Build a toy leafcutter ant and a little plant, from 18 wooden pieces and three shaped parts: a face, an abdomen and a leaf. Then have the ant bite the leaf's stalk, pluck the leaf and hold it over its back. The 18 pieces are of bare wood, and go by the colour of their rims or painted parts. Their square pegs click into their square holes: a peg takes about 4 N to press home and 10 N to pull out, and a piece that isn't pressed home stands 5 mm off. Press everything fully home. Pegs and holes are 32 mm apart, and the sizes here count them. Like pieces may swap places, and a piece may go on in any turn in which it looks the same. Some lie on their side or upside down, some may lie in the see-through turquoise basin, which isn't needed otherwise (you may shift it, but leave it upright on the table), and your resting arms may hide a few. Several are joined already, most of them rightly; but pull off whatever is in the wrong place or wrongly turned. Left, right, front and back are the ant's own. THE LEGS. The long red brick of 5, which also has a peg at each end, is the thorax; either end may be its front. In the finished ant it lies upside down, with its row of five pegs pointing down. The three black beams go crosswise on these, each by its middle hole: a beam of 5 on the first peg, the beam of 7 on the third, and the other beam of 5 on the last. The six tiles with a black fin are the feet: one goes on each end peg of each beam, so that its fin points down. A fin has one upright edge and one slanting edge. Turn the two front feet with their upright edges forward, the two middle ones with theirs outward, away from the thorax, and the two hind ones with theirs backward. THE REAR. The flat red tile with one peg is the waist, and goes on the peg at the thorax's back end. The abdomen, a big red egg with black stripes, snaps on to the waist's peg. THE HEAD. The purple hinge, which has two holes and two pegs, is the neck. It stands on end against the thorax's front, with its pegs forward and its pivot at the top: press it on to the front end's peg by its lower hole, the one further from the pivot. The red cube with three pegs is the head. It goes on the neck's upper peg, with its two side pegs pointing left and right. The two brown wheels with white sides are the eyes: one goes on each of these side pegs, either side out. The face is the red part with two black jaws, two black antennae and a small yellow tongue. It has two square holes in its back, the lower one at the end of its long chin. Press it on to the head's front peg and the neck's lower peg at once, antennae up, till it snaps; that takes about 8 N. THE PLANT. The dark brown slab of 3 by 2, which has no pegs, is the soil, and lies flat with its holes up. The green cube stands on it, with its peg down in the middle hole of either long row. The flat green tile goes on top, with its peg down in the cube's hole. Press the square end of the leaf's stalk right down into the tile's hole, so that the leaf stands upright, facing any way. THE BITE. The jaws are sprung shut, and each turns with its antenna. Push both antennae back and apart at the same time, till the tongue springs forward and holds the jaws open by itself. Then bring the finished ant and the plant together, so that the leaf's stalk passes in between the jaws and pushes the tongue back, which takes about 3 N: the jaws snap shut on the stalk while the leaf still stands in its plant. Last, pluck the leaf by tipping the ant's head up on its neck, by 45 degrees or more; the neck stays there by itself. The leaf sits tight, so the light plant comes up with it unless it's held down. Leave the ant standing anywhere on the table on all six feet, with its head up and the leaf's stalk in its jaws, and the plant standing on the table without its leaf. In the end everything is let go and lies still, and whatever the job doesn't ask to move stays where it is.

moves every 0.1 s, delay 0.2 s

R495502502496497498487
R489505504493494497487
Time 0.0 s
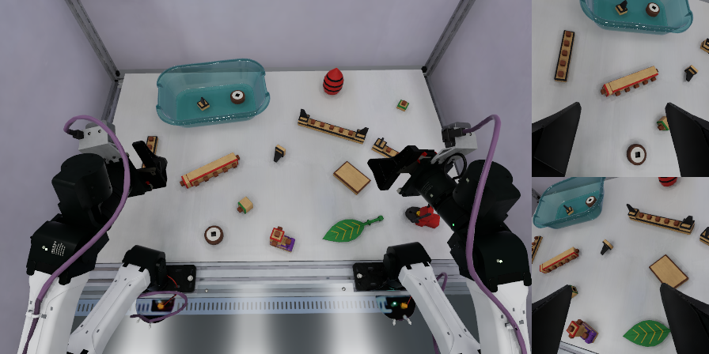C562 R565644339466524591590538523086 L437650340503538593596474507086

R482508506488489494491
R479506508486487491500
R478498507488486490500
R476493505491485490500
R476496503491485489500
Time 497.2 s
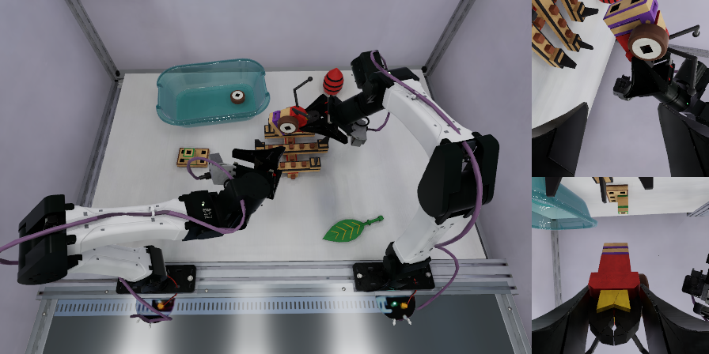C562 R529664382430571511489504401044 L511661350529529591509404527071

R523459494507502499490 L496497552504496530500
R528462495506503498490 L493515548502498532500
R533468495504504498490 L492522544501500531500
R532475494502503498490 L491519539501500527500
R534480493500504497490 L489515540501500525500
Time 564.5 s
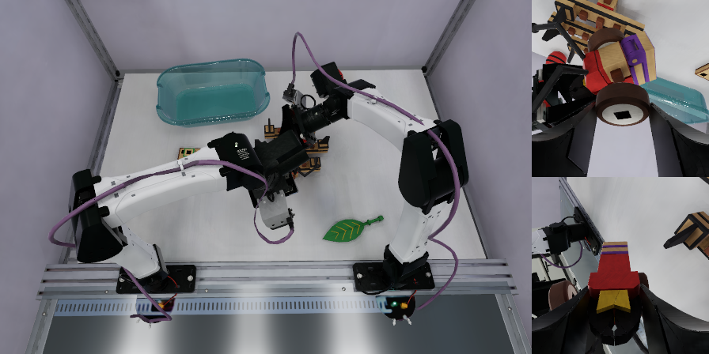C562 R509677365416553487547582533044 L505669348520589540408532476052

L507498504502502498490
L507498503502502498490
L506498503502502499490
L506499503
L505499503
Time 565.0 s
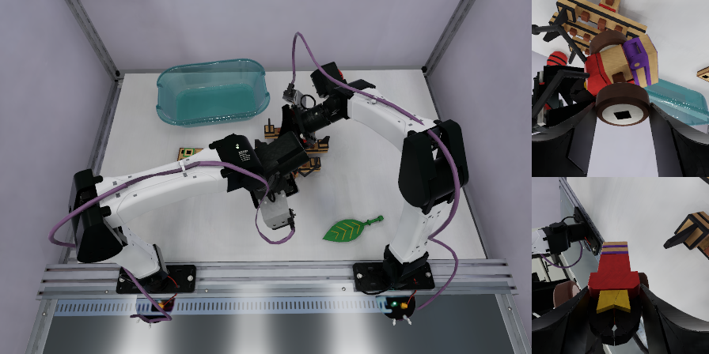C562 R509677365416553487547582533044 L506670349521589541409533476052

L505499503
L505499502
L505499502
L505499502
L505499502
L506499502
L505499502
L504499502
L503500501
L503500501
L503500501
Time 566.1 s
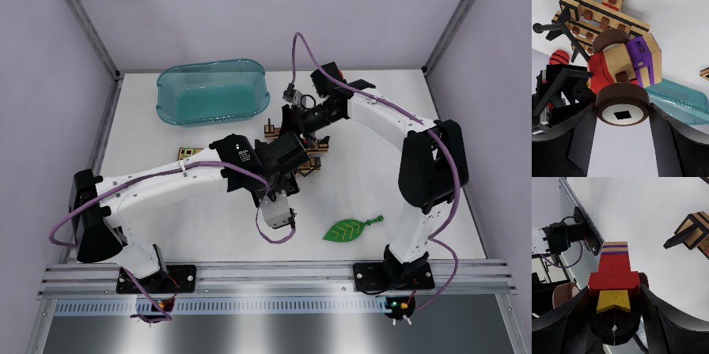C562 R509677365416553487547582533044 L506669349522588541409534477052

L503500501
L503500501
L503500501
L503500501
L503500501
L502500501
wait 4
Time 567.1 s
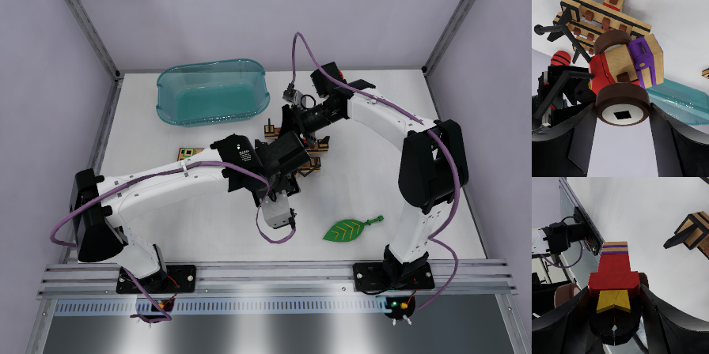C562 R509677365416553487547582533044 L507670349522588542408533478052

L502502501
L503505502499500501490
L503508503
L503507503
L503506503
L503505503500500501490
L502505502
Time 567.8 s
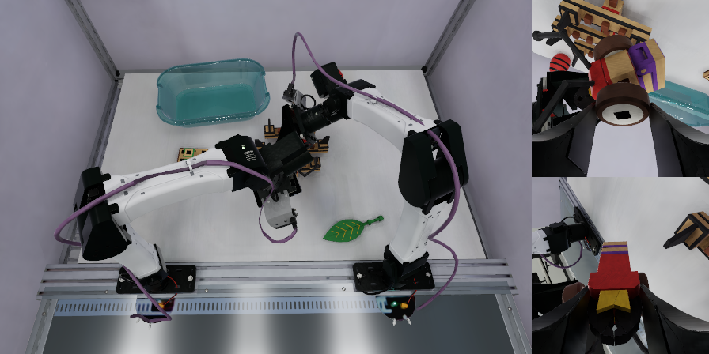C562 R509677365416553487547582533044 L508672350521589541408532478052

L501506502
L501503501
hold
hold
hold
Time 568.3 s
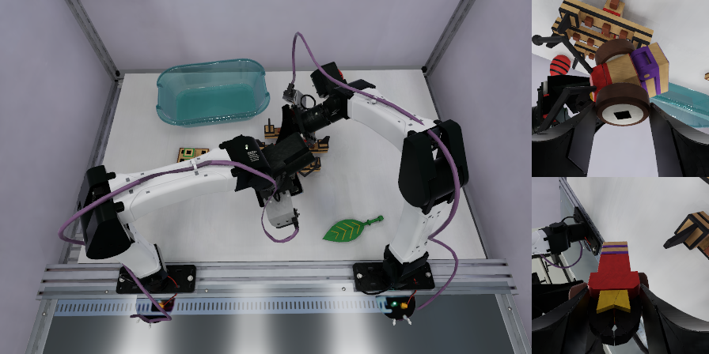C562 R509677365416553487547582533044 L509673351521589541408532478052

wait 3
L500502501
L501503501500499500490
R499497499499499501490 L502504501
R497494497498499502490 L502504500499499500490
R497492495497499503490 L499505500498499501490
R496490493497498504490 L496507500
R496489491496498504490 L491509500498499503490
R496488490495498504490 L486512501497498505490
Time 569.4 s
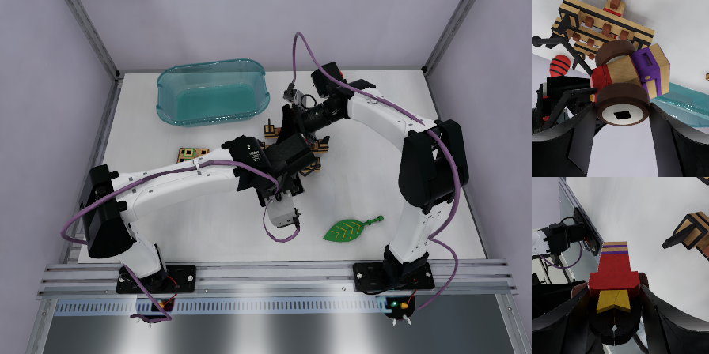C562 R509677365416553487547582533044 L509673351520589542408531478052

R497487488494497504490 L481513502497497507490
R497486486493497505490 L475514502497496509490
R497485485492497506490 L475513501497496509490
R497484484492496506490 L476512500498497509490
R497483484492496506490 L475511500498496510490
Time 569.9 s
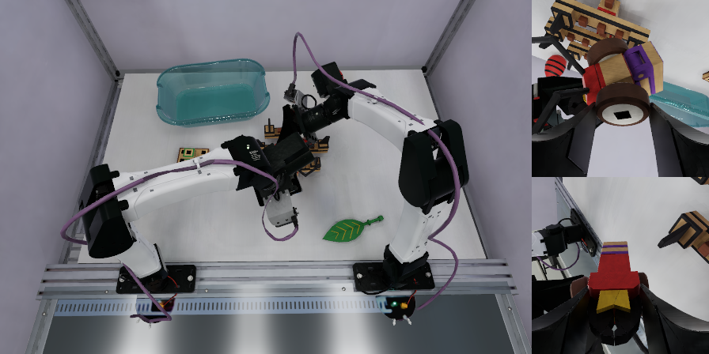C562 R510678365417555488549581532044 L508675352519589542407530477052

R497483483492496506490 L474512500498496510490
R496483483491496506490 L475511500497496509490
R496482483492496507490 L475511500497497508490
R495482483492496507490 L476513500496499504490
R495482484492496507490 L476514500496500500490
R495482484492496507490 L478515500494502497490
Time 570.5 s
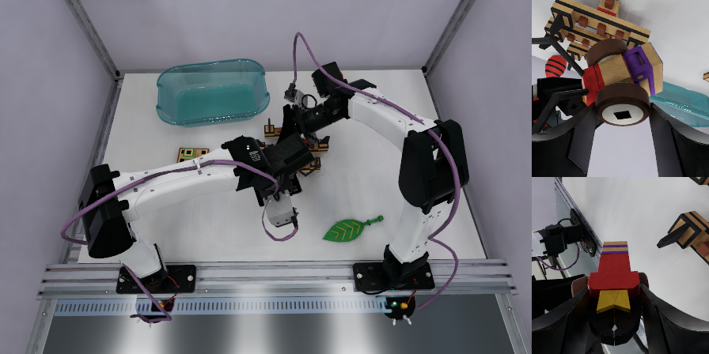C562 R510678366417555489549581533044 L508675352520589542408531478052

R495482483492496507490 L480515500494502496490
R494482484492496507490 L483515499493504495490
R493482484492496507490 L486515498493504494490
R493481484492496508490 L489515498493505493490
R492480484493496508490 L492514497493505493490
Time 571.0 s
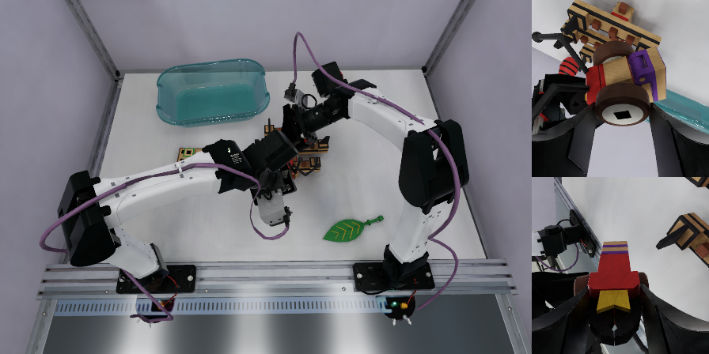C562 R510678366417555489549581533044 L508676353536585538412545483052

R490474482492495511490 L494517495492505495490
R487468479491494513490 L496520493492505497490
R488468480491494513490 L496520492492503500490
R487464478490493514490 L495521491493502502490
R485460475489492516490 L494521490492501503490
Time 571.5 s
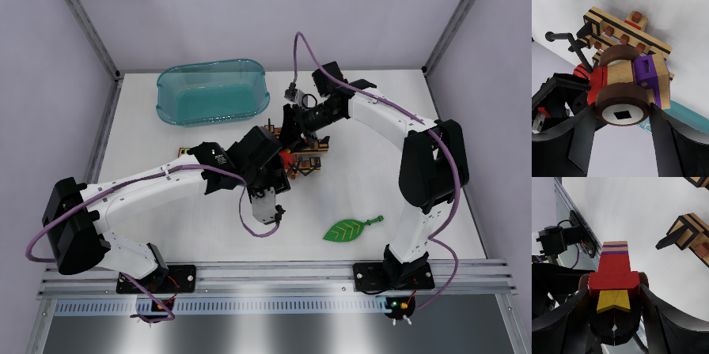C562 R510678366417555489549581533044 L508677353547581534416554488052

R485458474489492517490 L494523490492501504490
R484455473488491518490 L494524489491502505490
R483453472488491519490 L494525488491502505490
R482450470487490519490 L494526488490502505490
R482449470487490520490 L494527488490502506490
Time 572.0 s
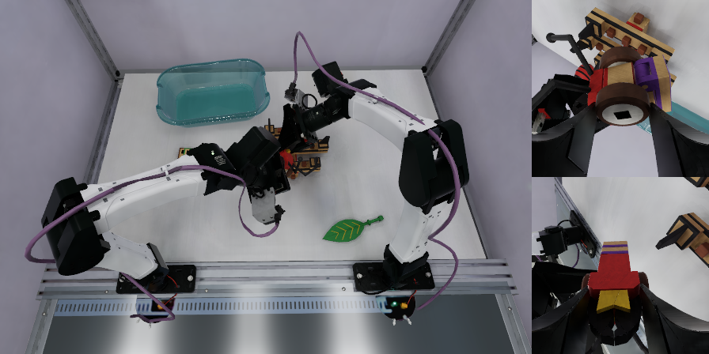C562 R510677366417554489549581533044 L508677354548581533417554489052

R482449470487490520490 L495526488491501506490
R482449470487490520490 L495526488491501507490
R482449470487490520490 L495526488491501507490
R482449470487490520490 L495525488491501507490
R482449470487490520490 L495525488491501507490
R482449470487490520490 L495526488491501507490
R482449470487490520490 L495526488491501507490
R482449470487490520490 L495526488491501507490
R482449470487490520490 L495525488491501507490
R482449470487490520490 L495525488491501507490
R482449470487490520490 L495526488491501507490
R482449470487490520490 L495526488491501507490
R487462478490493515490 L498513494496500504490
R491474485493495510490 L500501500500500500490
R491474485493495510490 L500501500
R494483490496497507490 L500497501501500499490
R496490494497498504490 L500494501
R498496498499499501490 L500491502502499498490
R498498499499500500490 L500490502502499498490
R500502500500500499490 L500490502502499498490
R501505502501500498490 L500490502502499498490
R502508503502501497490 L500490502502499498490
R503510504502501496490 L500489502502499498490
R504512505502501495490 L500489502502499498490
R505515506503501494490 L500489502502499498490
R506516507503501493490 L500489502502499498490
R506517507503502493490 L500489502502499498490
R507518508504502492490 L500489502502499498490
R507517508504502493490 L500490502502499498490
R506517507503501493490 L500490502502499498490
R506517507503501493490 L500490502502499498490
R506517507503502493490 L501490502502499498490
R506517507503502493490 L500490502502499498490
R506517507503501493490 L500490502502499498490
R506517507503501493490 L500490502502499498490
R506517507503502493490 L500490502502499498490
R506517507504502493490 L500490502502499498490
R506517507503501493490 L501491502502499498490
R507517507504501493490 L501491502
R507518508504501492490 L501492502
R507518508504501492490 L502493503
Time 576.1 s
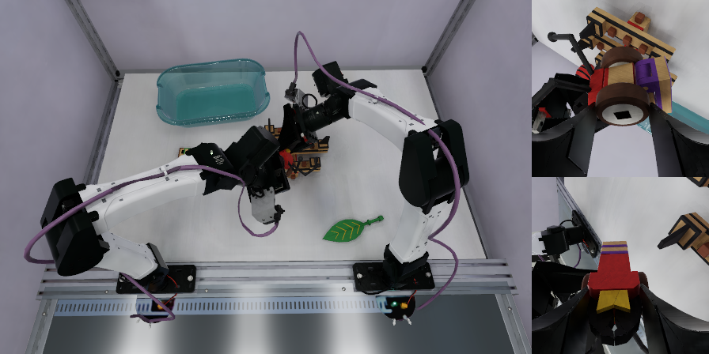C562 R510677366416554489548582532044 L508676353548581534417554489052

R507518508504501492490 L502493503
R504509504502501496490 L501496501501500499490
R500500501500500500490 L500500500500500500490
L500500500500500500521
R501502502 L500501500500500500521
R501503502 L501502500500500500518
R501502501 L503510497497502501500
L505516495495503502500
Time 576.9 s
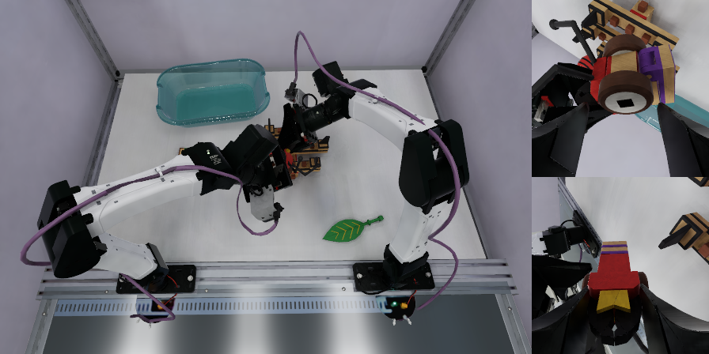C562 R510677366416554489548582531044 L507672355548578539418556489071

L506517494494503502500
L506517494494503501500
L500504491495504501500
L494492488495504500500
L489479486496504499500
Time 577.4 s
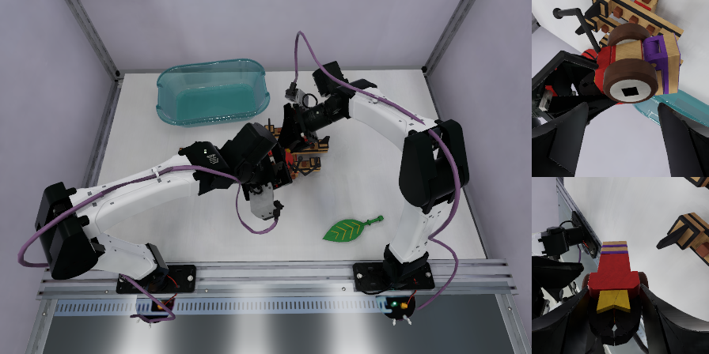C562 R510677366417554489549581532044 L506670355548578540418556489071

L491484487496504499500
L496490478494504501500
L501498469492505504500
L504501464491505505500
R496503498499501497490 L509492466492504503500
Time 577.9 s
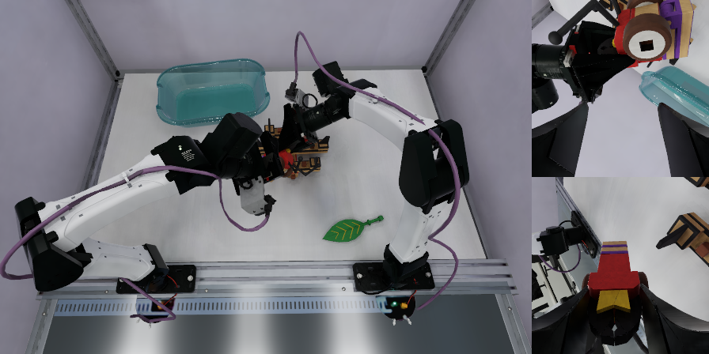C562 R510677366417554489549581532044 L502656351552574543421560492071

R493506496497502493490 L511485473493502502500
R491507494496502491490 L513484480494501502500
R487509490494504488490 L514484486494501502500
R484509488493505485490 L514490490493501504500
R483509491493506485490 L513495493493502506500
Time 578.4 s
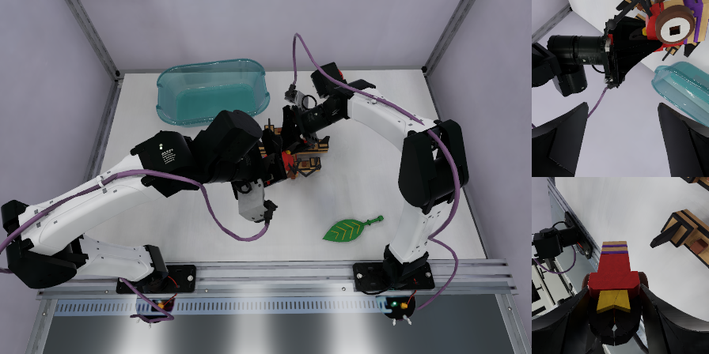C562 R510680365421560489555578531044 L505640344557569544425565495071

R483506494495507484490 L513492493493502505500
R483505497496508484490 L512490493494503505500
R484506498496508484490 L512491493494503505500
R485508495496509483490 L507491497494501504500
R487510493497510483490 L502493501494499503500
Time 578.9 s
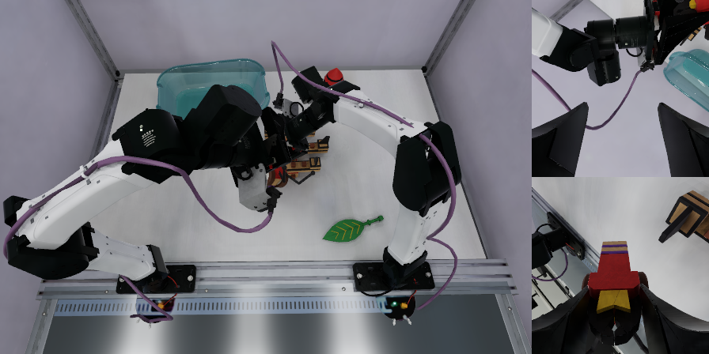C562 R504682360432573490569568526044 L505623344559566547427568495071

R489512492497510482490 L499494503494498502500
R489511492498510482490 L494497510493494500500
R489510493499511482490 L489500518493491499500
R490510494500511483490 L490505522492489499500
R491510492502512482490 L488508523492488497500
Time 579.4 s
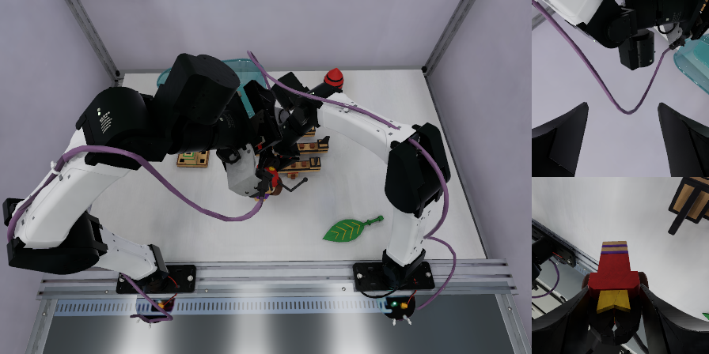C562 R500685355449586493583552520044 L497608347559560554434574491071

R491509492503512481490 L486509523493488495500
R492508494504511483490 L489512521493490496500
R492507494505512482490 L486508522494489494500
R494507494507513481490 L486506524494488492500
R496506496507512484490 L494509524494490493500
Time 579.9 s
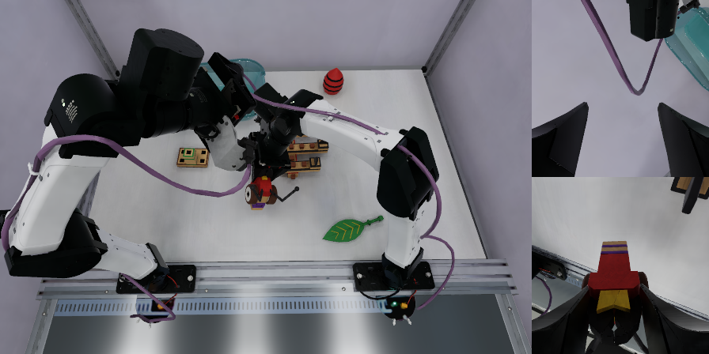C562 R497688350464593499592536516044 L485604353553556564442579480071

R496505494509512484490 L493507525495489492500
R497504494511513484490 L492504525496489490500
R497502498511512485490 L494504523496491491500
R496505497513512485490 L489502524497490490500
R498509497514512485490 L488501524497489489500
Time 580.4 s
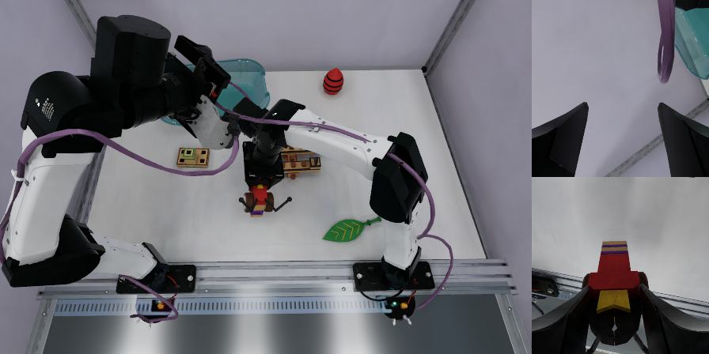C562 R496689345481598510598518511044 L472600360544550574455584470071

R501510499514511486490 L492502523497491490500
R502522501511509489490 L493501521498492490500
R503534505509508492490 L494500519499493490500
R504546507507507493490 L489497520500491489500
R503540507506506495490 L498500518499495491500
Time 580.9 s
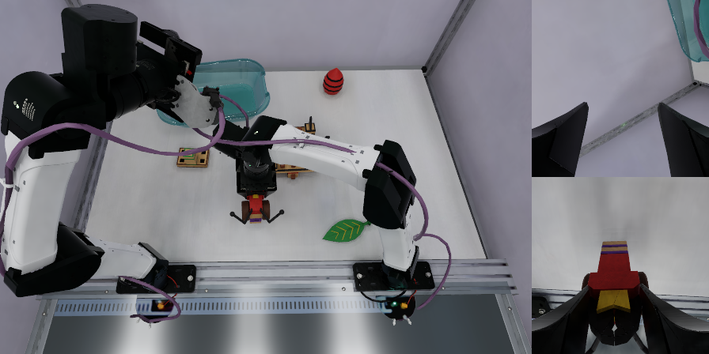C562 R495692341493598521600505507044 L461597364534545582468588465071

R497525509506505498490 L494500519500494491500
R494511511506504500490 L489498520500492490500
R494505510506504500490 L489499520500492490500
R497505508505503499490 L485496518501491489500
R498505508505503498490 L483494517503491488500
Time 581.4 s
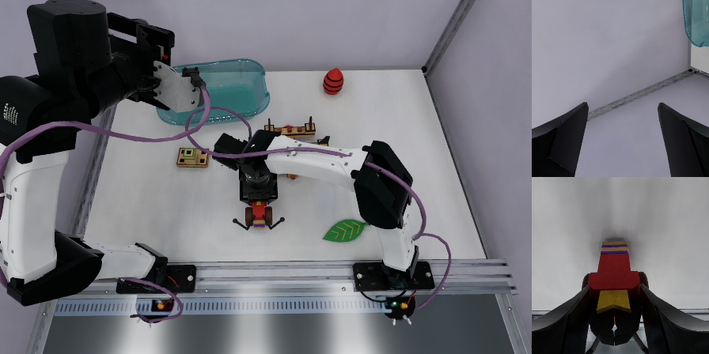C562 R496701341497598522600502504044 L448593366522539589483592464071

R498505508505503498490 L486495517502492489500
R498506507505503498490 L482498517502491489500
R498506507504503498490 L480503518501490489500
R498506507504503499490 L485507520500492490500
R498506507504503499490 L492524523494495492500
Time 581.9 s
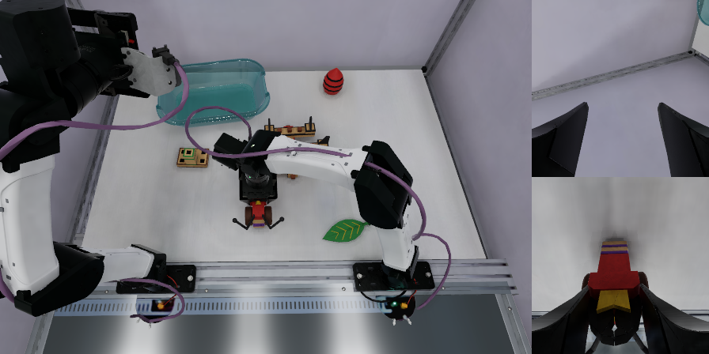C562 R496701341497598522600502504044 L435589365509532594497595468071

R498505507504503499490 L500543528489498493500
R498506506504503498490 L502555532484499494500
R499506506504503498490 L509563532482501495500
R499506506504503498490 L515563530481504495500
R499506506504503498490 L518567528480506495500
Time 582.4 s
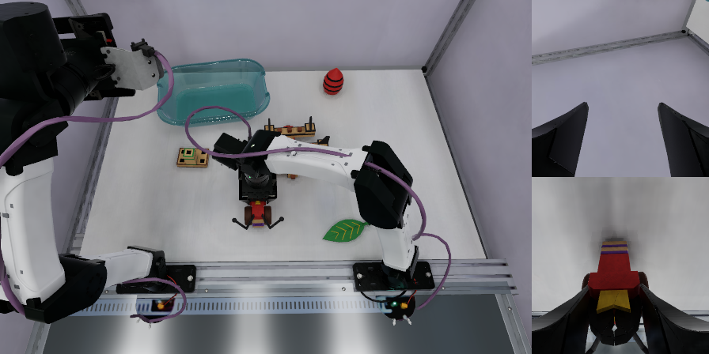C562 R496701341497597522600502504044 L426595365497536593507593464071

R499506506504503498490 L517568525480506495500
R499506506504503498490 L516571522479506495500
R499505506504503498490 L516570519479506495500
R499504504503502499490 L516559517482506495500
R499501502 L516555514483506495500
